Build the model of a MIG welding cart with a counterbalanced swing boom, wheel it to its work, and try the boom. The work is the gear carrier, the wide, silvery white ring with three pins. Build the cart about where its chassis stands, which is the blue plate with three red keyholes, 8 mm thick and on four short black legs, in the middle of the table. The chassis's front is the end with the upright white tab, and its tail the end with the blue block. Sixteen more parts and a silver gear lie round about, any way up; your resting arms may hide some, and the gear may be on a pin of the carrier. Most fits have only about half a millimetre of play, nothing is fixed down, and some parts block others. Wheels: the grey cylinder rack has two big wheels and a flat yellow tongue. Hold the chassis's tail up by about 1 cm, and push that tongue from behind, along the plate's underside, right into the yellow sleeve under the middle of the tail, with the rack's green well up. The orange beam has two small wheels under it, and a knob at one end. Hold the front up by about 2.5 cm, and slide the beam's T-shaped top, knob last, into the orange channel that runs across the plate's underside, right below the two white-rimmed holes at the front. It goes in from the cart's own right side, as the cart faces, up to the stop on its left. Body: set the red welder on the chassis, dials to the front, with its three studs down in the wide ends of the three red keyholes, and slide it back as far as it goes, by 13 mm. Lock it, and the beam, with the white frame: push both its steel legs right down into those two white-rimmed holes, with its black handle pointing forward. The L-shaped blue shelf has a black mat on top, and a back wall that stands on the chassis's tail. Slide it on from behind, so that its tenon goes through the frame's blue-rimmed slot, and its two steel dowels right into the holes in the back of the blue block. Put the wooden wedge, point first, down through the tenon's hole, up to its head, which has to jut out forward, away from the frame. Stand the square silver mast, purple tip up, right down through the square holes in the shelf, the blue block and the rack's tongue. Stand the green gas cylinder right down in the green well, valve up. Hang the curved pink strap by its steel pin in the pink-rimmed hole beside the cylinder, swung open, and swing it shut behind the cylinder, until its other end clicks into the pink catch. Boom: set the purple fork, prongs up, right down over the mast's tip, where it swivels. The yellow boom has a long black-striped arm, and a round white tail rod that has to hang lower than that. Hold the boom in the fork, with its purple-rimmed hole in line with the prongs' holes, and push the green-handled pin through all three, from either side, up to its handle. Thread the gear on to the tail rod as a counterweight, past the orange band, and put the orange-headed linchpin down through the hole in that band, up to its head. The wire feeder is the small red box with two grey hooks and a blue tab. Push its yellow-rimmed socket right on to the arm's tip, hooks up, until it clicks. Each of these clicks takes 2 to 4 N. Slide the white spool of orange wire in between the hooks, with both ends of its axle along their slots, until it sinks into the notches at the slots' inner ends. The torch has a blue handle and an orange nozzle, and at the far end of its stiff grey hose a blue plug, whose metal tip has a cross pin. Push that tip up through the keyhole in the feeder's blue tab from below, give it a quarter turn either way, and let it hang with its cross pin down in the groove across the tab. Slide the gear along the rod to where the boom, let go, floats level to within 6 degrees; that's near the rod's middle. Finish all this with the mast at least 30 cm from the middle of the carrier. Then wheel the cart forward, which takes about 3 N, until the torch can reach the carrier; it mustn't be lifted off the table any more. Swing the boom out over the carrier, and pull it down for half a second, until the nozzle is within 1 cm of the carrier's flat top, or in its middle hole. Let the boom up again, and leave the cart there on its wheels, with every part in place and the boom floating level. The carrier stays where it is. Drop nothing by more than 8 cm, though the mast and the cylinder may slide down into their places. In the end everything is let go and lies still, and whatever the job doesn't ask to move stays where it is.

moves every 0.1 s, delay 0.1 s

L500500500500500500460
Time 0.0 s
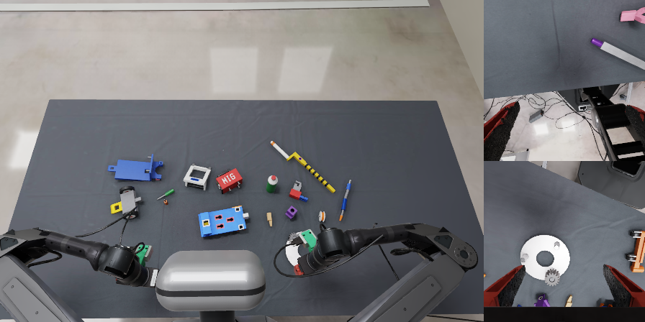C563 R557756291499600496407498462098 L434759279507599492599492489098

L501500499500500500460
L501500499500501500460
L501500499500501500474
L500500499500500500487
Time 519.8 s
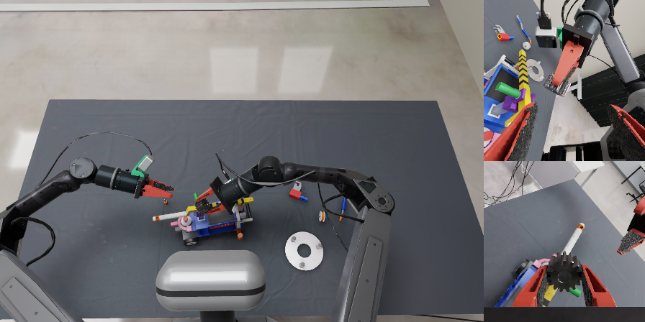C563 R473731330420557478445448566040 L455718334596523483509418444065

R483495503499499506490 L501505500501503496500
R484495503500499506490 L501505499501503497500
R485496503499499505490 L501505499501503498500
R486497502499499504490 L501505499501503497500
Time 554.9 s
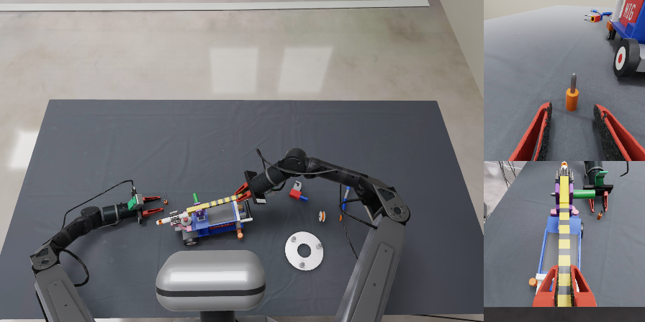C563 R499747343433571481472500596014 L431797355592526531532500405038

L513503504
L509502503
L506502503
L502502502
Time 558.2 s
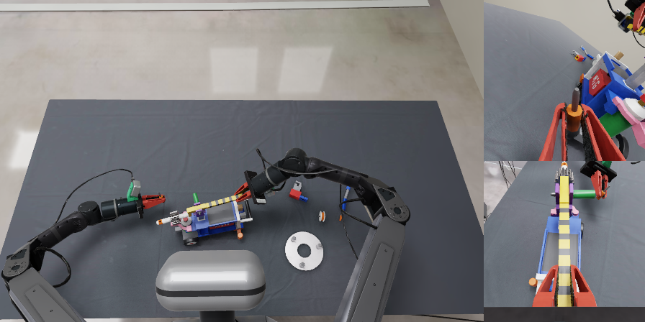C563 R499747343433571481472500596014 L438772350594517528533447422012

L500484493484498492490
L499485493484498492490
L500485493484499491490
L499486493484499491490
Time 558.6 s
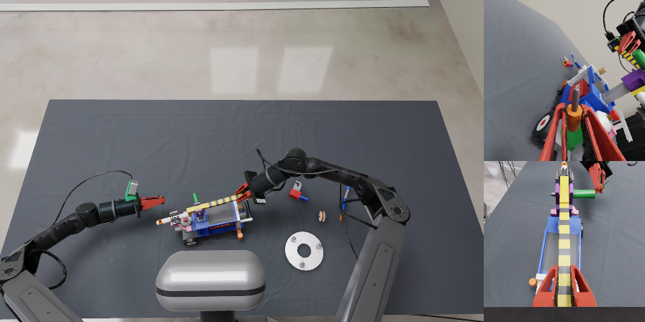C563 R499747343433571481472500596014 L438767347595512527527426438012

L500486493484499492490
L501486492484499492490
L500486492484499492490
L500487493483500492490
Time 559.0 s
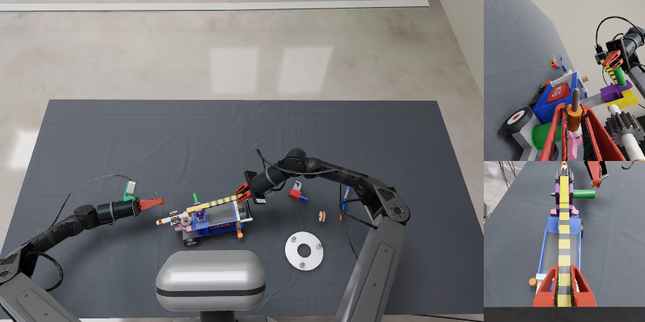C563 R499747343433571481472500596014 L439762345596507527518411458012

L499487493483500492490
L500487493484500492490
L500487492484500492490
L500487492484500492490
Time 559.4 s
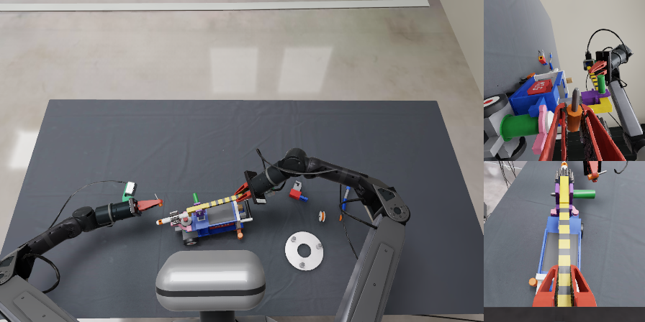C563 R499747343433571481472500596014 L439758342597503526508402482012

L500488492483501491490
L500489492483501491490
L501489492483501492490
L501489491483501492490
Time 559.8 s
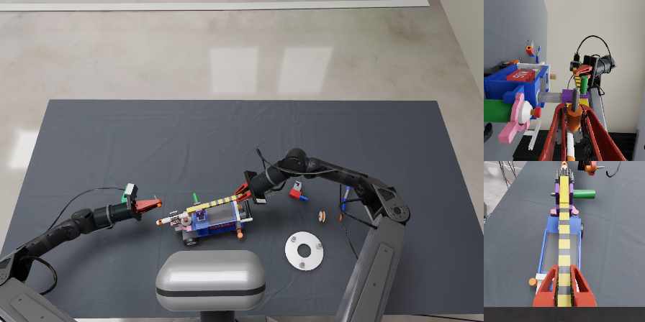C563 R499747343433571481472500596014 L440753340597498525496400507012

L500489492484501492490
L499490492483501492490
L500491492483501492490
L500491492483502492490
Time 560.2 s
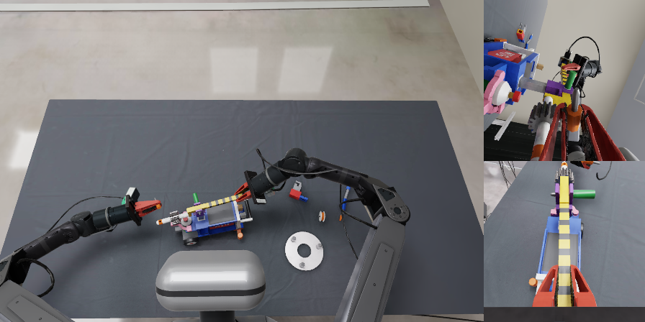C563 R499747343433571481472500596014 L440749337596493526485406531012

L500491491483502492490
L500492492483502492490
L500492491483502492490
L500492492483502492490
